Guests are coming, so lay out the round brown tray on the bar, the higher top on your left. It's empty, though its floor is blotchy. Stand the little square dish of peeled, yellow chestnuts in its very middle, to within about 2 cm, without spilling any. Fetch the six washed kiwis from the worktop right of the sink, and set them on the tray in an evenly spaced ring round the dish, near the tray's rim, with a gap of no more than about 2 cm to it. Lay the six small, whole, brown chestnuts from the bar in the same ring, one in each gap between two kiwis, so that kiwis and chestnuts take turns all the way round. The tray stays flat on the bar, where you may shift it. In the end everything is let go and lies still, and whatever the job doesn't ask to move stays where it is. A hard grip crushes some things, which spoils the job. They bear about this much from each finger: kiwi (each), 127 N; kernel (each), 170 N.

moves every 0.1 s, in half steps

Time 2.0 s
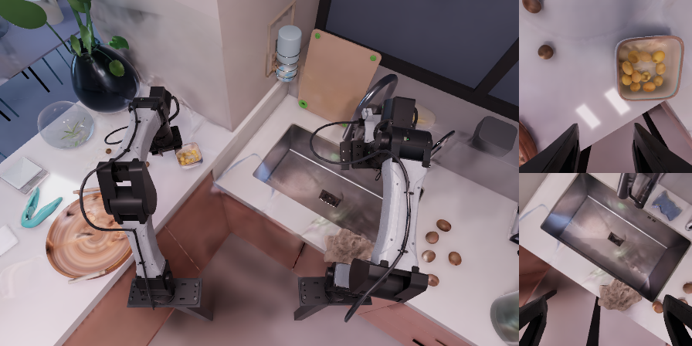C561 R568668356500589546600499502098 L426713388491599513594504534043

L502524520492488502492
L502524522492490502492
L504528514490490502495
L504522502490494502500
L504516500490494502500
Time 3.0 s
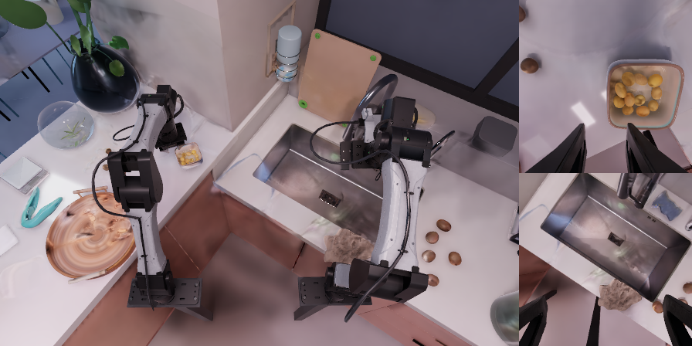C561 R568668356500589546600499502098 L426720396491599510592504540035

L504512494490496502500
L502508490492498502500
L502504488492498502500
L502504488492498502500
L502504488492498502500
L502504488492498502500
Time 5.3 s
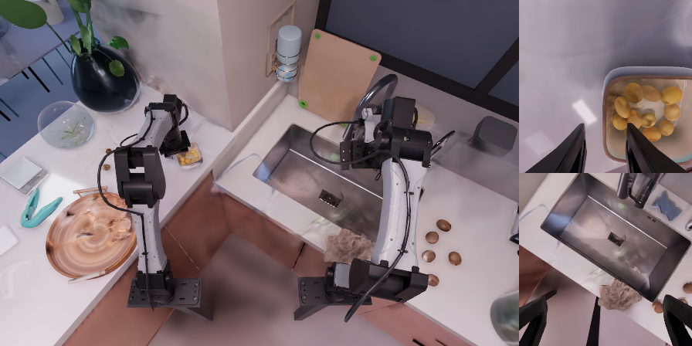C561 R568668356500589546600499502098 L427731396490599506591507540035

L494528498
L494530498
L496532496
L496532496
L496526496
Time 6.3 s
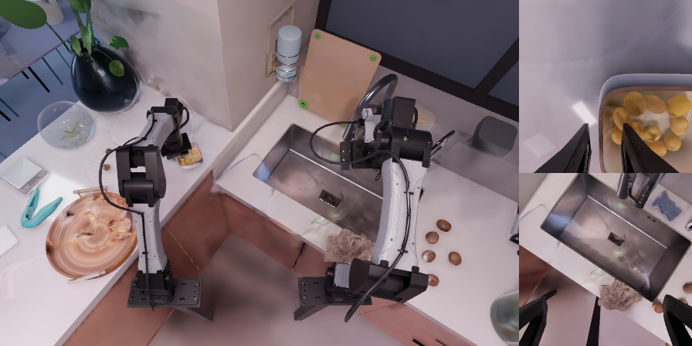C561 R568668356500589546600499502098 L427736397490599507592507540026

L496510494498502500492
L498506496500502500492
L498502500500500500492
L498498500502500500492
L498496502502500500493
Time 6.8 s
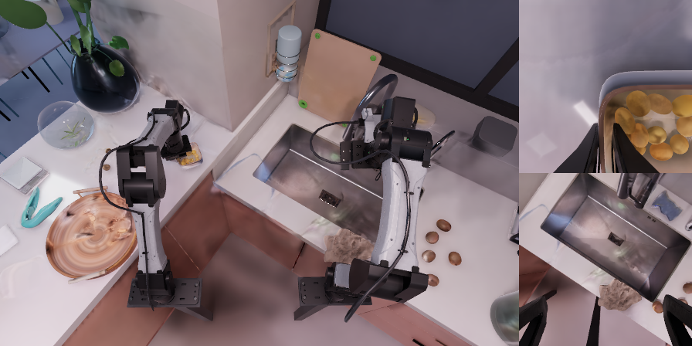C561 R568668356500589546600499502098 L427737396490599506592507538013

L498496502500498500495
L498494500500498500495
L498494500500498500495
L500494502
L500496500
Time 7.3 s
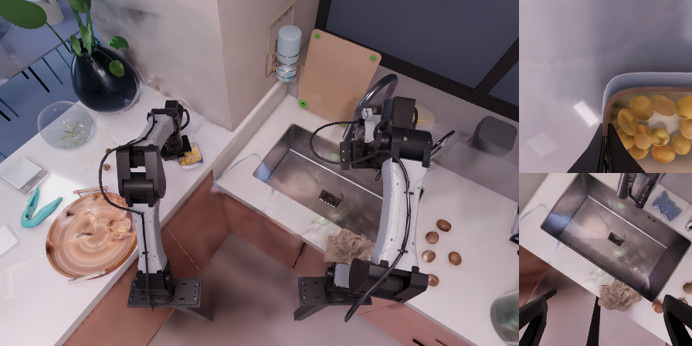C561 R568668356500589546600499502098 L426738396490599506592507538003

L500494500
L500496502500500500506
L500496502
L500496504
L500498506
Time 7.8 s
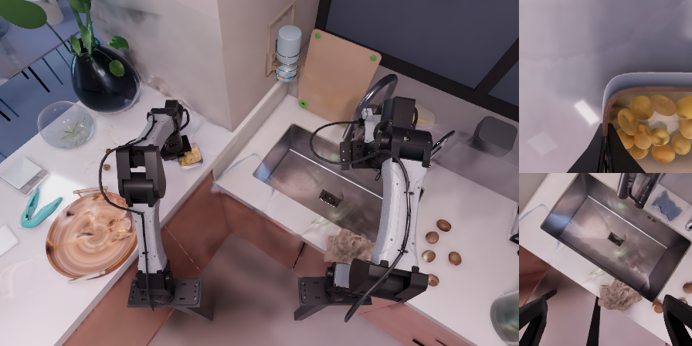C561 R568668356500589546600499502098 L426737396490599505592507538003

L500498504
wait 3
R502504498 L502486502
R506510496 L502472500
R508514494498498500500 L504450496
R510514494 L504432488
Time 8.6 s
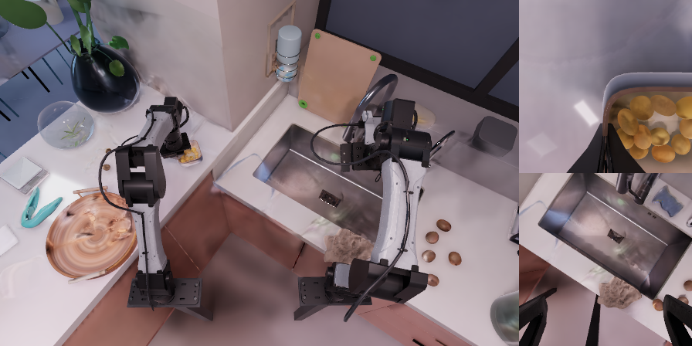C561 R569671356500590544600499502098 L426734397490599506592507538003

R510512492 L491424468500498500500
R510514492502494500500 L479418450502496500500
R512518490502494500500 L461422433504494500500
R512520492502492500500 L451432423504492500500
R512524490500492500500 L445452419502494500500
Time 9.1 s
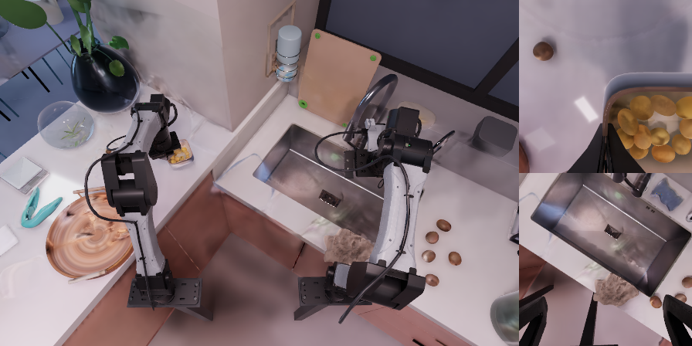C561 R572676354501591542600498502098 L421724389490599506590507542003

R512524492500490500500 L447470423500496500500
R514526492502490500495 L449480427502498500500
R514526490502490500495 L449482431504498500500
R514526490502488500495 L449480435506498500500
R512524492502488500500 L449480437508498500500
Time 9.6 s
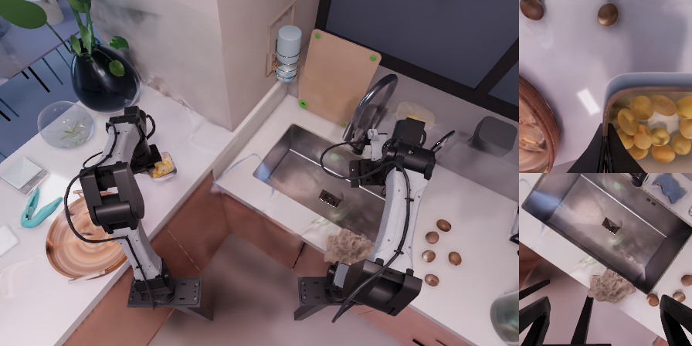C561 R576683351500592539600498505093 L407722372489599502587508549003

R512526492500488500500 L449484437508498500500
R512526492500488500500 L451486435508498500500
R512526490500488500500 L451488435508498500500
R512526490500488500500 L451488437508498500500
R512526490500488500500 L453488437508498500500
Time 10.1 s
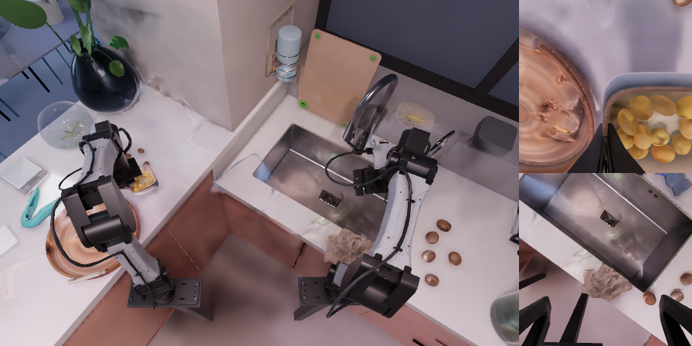C561 R580690348499593536600497509092 L395721358489599501583509555003

R512526490500488500500 L453490439508498500500
R512528490498488500495 L455492437506498500500
R512528490498488500495 L455492437506500500500
R512528490498488500500 L455494437506500500500
R512530490498488502500 L455494437506500498500
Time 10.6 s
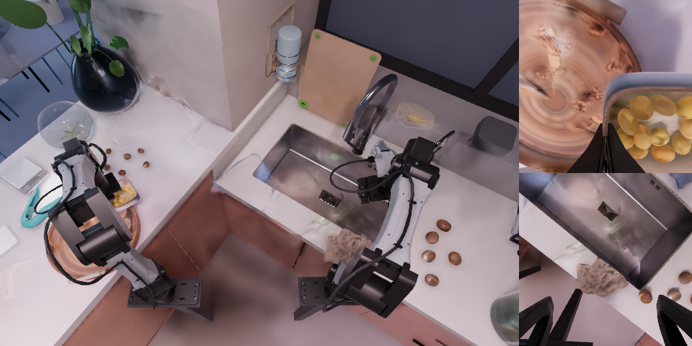C561 R584696346500594533599496513088 L384720345488599500579509561003

R512532490498488502500 L455494439508502498500
R512532490496488502500 L457494439508502498500
R512534490496486502500 L457496439508504500500
R512536490494486502500 L459496441506504500500
R512538490494488502495 L457500443506504500500
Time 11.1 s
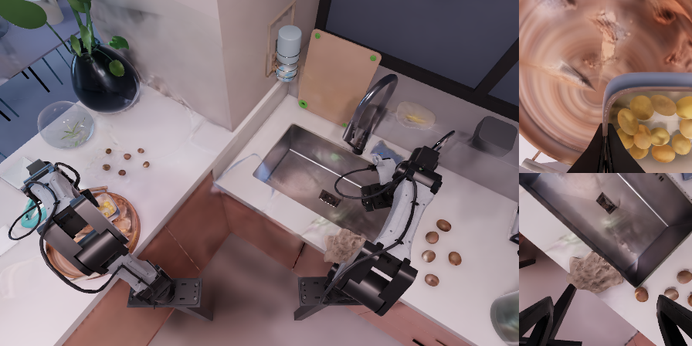C561 R588703343499595530598495518087 L370720329489599500574509566003

R512536490494488502495 L457502445508504500500
R514536490494488502495 L455512447508506500500
R516536488494488502500 L455522449506506500500
R514538488494488502500 L469546469506508498500
R514540486494488502500 L482570486506510496500
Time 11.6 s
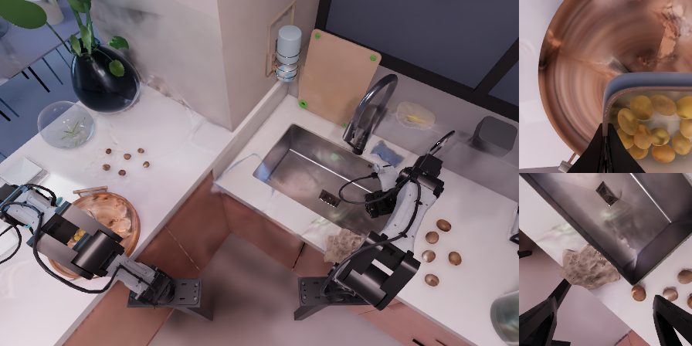C561 R591709341498596526597495522082 L360721317487599500572509569003

R514538486494488502500 L494578504506512496500
R514538486492488502500 L498570512506510498500
R514538486492488500500 L494550516508508502500
R516538486492488500500 L494538514508506502500
R516540484492490500495 L498526512508504502500
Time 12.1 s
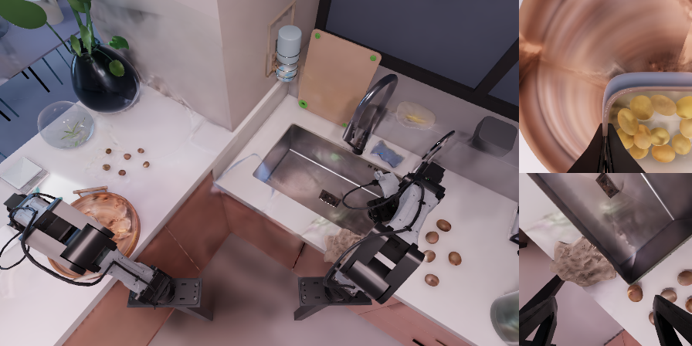C561 R595717339498597523596495528081 L358733317488599500574509567003

R518538484492490500495 L504518510508504500500
R516540482490490500500 L508512508506504498500
R516538482490490500500 L510510508506504498500
R516540482490490500500 L512510506506504496500
R516540480490490502500 L512510506506504496500
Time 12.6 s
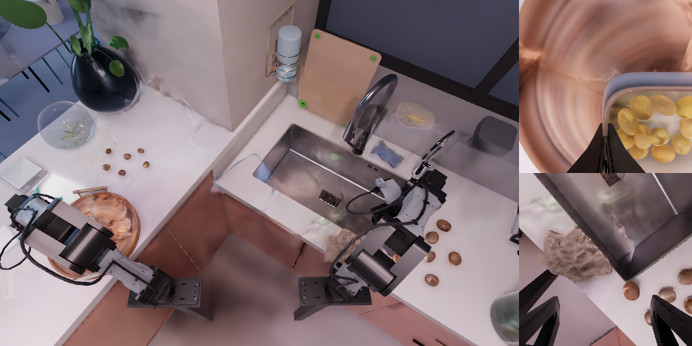C561 R599723336499598519595495532077 L358734317487599501574509566003

R516540480490490502500 L512508506504502496528
R516540480490490502500 L506502504504502498528
R514540480492488502495 L504490502502500500517
R514538480492488502495 L506482500
R516538480492490502500 L508466498
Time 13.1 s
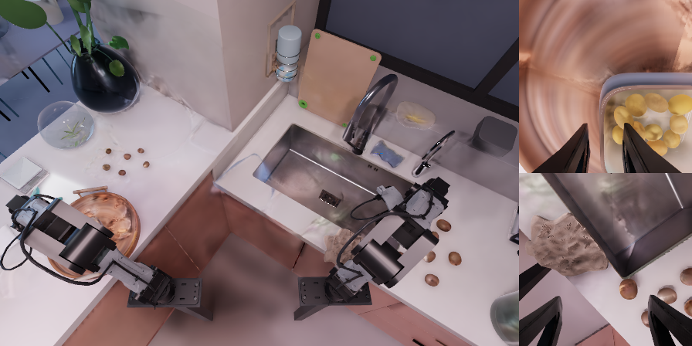C561 R603730333499599515593496536073 L359735318489599504575506566029

R516538480490490500500 L508450498
R516538480490490502500 L510428510
R514538478490490502500 L510414522500496504500
R516538478490490502500 L515424544502486504500
R516538476490490502500 L527440562500476500500
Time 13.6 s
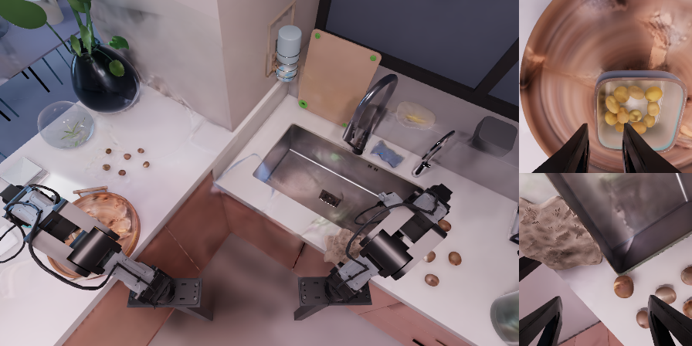C561 R608736331500599511591496540073 L360726321488599505575506566029

R516538476490490502495 L531460571500466498505
R516538474492492502495 L527470574500458498505
R514538474492492504500 L523484572498450498505
R514538476492490504500 L523494570498446498500
R516536476490490504500 L521498570498442500500
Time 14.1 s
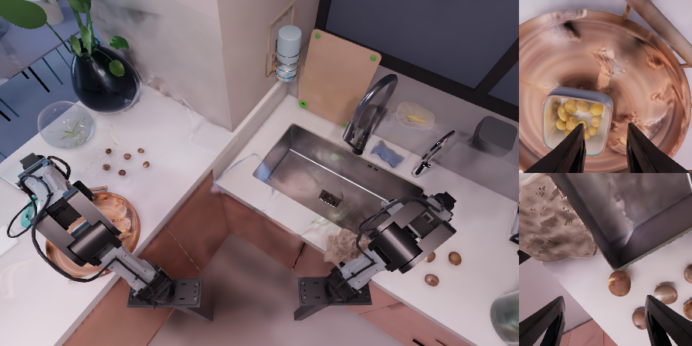C561 R613744327501600507590496544069 L366721340489599506561502579036

R516536476490490504500 L517498570498440502500
R518534476492492504500 L513498572498440502505
R520532476492492502500 L513498572498438502505
R522528478492492502500 L515500572498438502505
R522528478492492502500 L517500570496438502500
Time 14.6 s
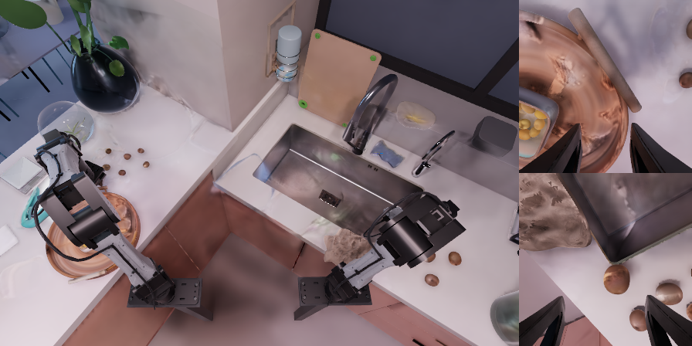C561 R618750323501600503588498547069 L370721357489599505535499594042

R524526478494492504500 L517502570496440502500
R528524477494492502500 L517504568496440504500
R530520479496492502500 L517508566494442504500
R526518482496492502500 L517508560494446504500
R516514486496494504500 L511506538492458504500
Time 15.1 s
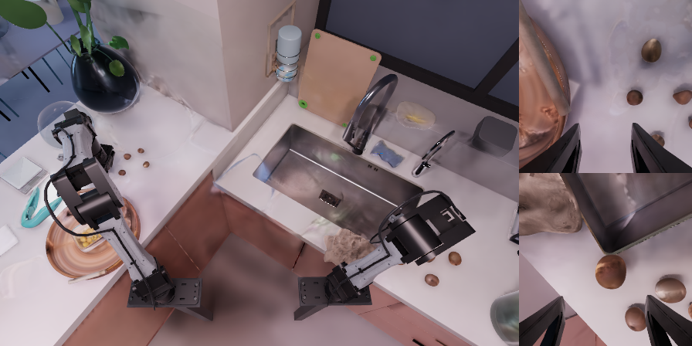C561 R623754319502600501587498549069 L374723374488599505507496600042

R512510488496494504500 L510508526492464504506
R508508490496496504500 L508508518490470504506
R508508488496496506500 L506510522492474504500
R506508488496498506500 L508512520490478504500
R502508490498498506500 L506508508490482504500
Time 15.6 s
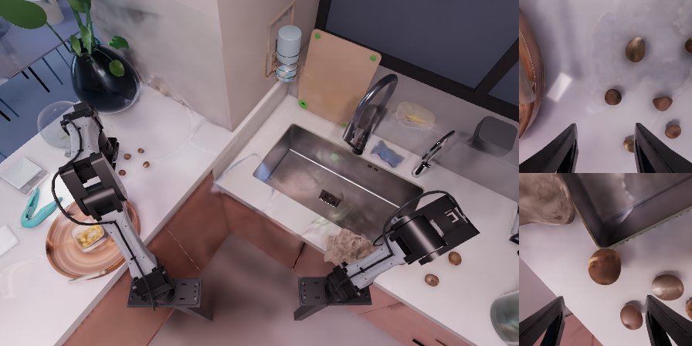C561 R626755318502600501587498550069 L376725381488599503492496600048

R498508492498498506500 L504508504490486504500
R498508492498498506500 L504506502490488504500
R496508492496498508500 L502508506490488506500
R498508490496498508500 L504510506490488506500
R498508490498498508500 L504512506490490506500
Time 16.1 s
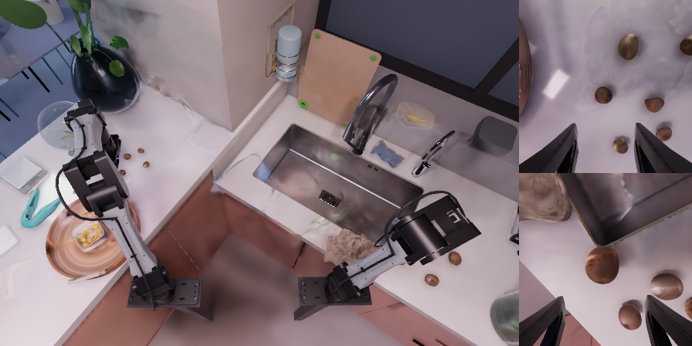C561 R627756317503600501586497550069 L377726384489599503487496599048

R498506490498498508500 L504510502490490504500
R496506492498498508500 L500506498492492506500
R494504496498498508500 L500504494492494506500
R492504496498500506500 L500504492490494506500
R492504496498500506500 L500504492490496506500
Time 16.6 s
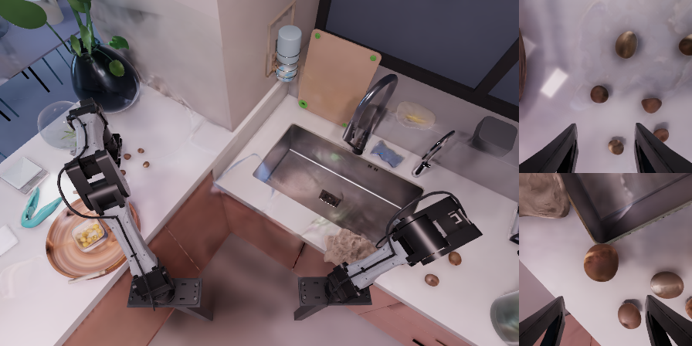C561 R628756317503600501586497550069 L377726385489599502485496599048

R490504496498500508500 L500502492490496506500
R490504496498500508500 L500502490490496506500
R490502496498500506500 L500504492492496504500
R490500496 L498502492494498502500
R492500498 L498500496
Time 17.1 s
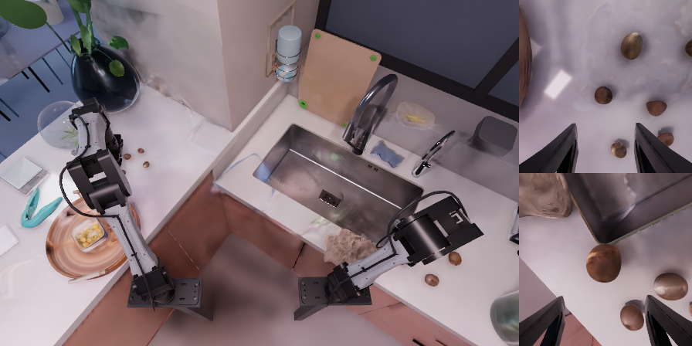C561 R627757316501600500586500550069 L377727384486599498484499599048

R494500498
hold
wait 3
R498518500 L498516500
R500536500 L498530500
R500560500 L496550500
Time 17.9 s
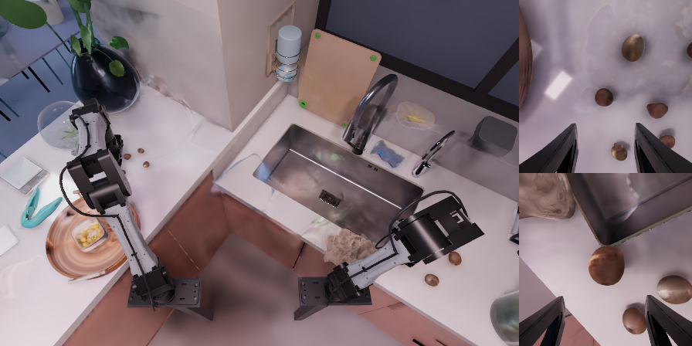C561 R626759316499600499586501550069 L377728384486599498483500599048

R500572500 L494560498
R504560502 L494552500
R512548506 L494546504
R516540508504500494500 L494538504
R514538506502500494500 L494536502
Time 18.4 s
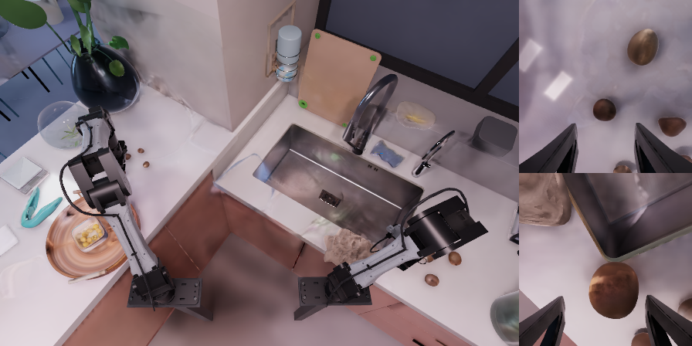C561 R625770316497600499586503550069 L377736384486599498483500599048

R510530504 L496530500
R510524506 L496528498
R510522506 L496526498
R508524504 L498526496
R506522502 L498526494
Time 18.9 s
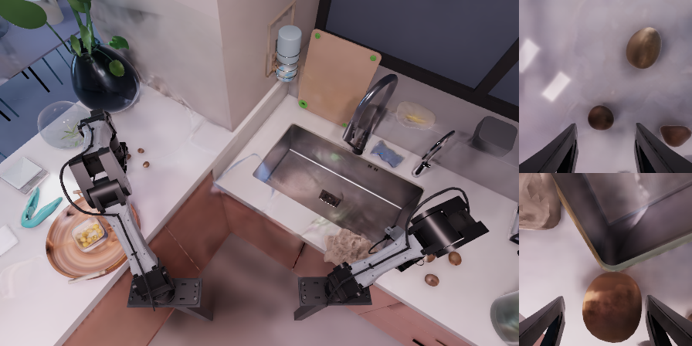C561 R626774316498600499586502550069 L377739385486599499483499599048

R506522504 L498528494
R506522504 L496528494
R506518502 L496524494
R504512502 L496520494
R506508504 L496516494
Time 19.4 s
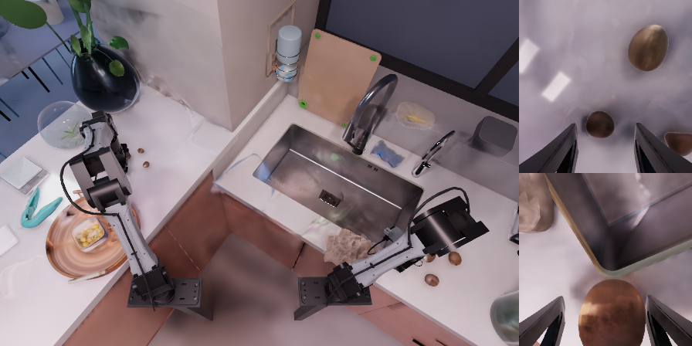C561 R626776316498600499586502550069 L377741385486599499483499599048

R504506502500500496495 L498514492500502498495
R502506502500500498495 L498514492500502498495
R502506502500500498492 L498512492500502498492
R500506500500500498492 L496506496500500498492
R500506500500500500492 L498500500502500500492
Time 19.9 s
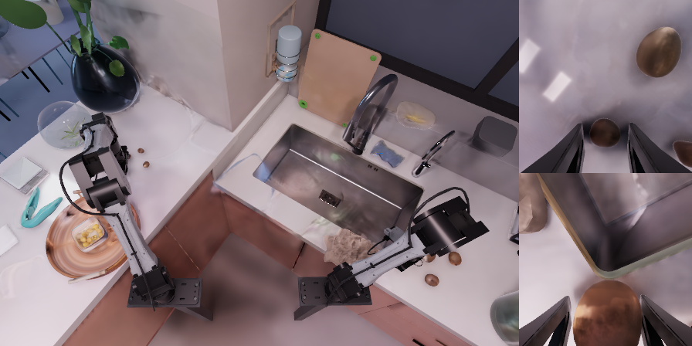C561 R627777316499600500586501550058 L376742384486599498483500599038

R500502500500500500492 L500500502502502500492
R498502500500500500492 L502500502500502500492
R500500500500500500492 L504498500500502500492
R500500500500500500492 L504498498500500498492
R498500498500500500492 L504498498500500498492
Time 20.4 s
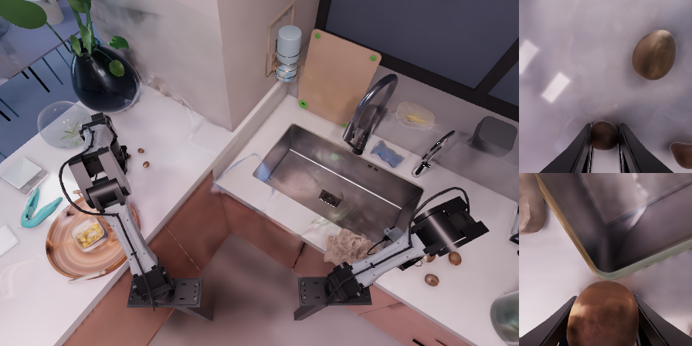C561 R627777316500600500586500550045 L376743384486599499484499599022

R498498500500500500492 L504498498498500498492
R498500500500500500495 L504498496498500498492
R498498500500500500495 L504498496498500498495
R498500498500500500506 L504498496498500498495
L504498496498500498506
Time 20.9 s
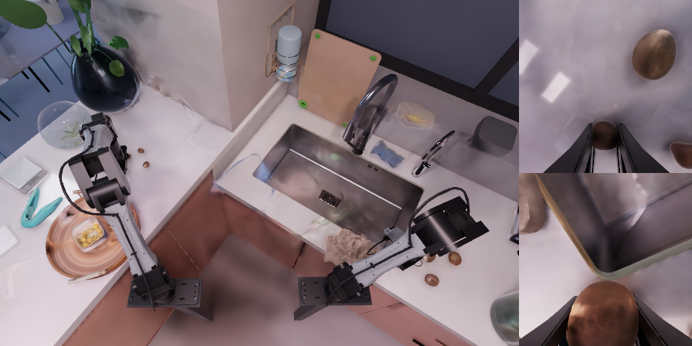C561 R627777316500600500586500550044 L376743384486599499484499599020

L504498498
L504498498
hold
hold
L496498506
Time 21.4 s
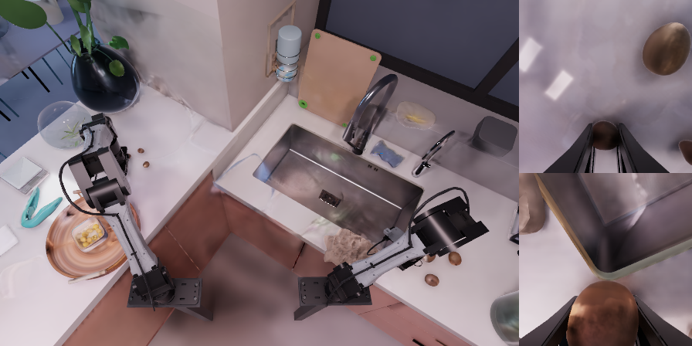C561 R627777316500600500586500550044 L377743383488599497484501599020

L494498506
L494498508
L494500508
L494500508
L496500508
L496500506
L496502504
